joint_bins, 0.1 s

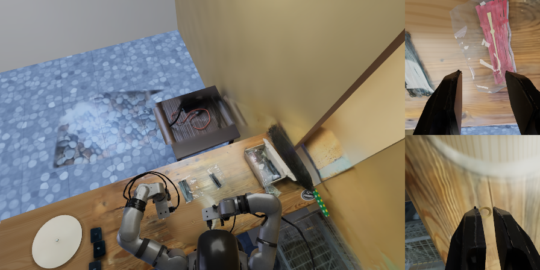R joints -115 -38 84 -25 98 76 5, 186 -36 63, 1 1 -100, 99 15 1, 12. L joints -119 82 -119 8 3 -58 -61, 249 228 74, -1 1 -100, -27 96 1, 40. Camera 56 47 1041, 48 0 -88, -1 -100 0

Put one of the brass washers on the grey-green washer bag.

132 107 131 130 118 130 139 28 128 128 128 128 128 128 128 126
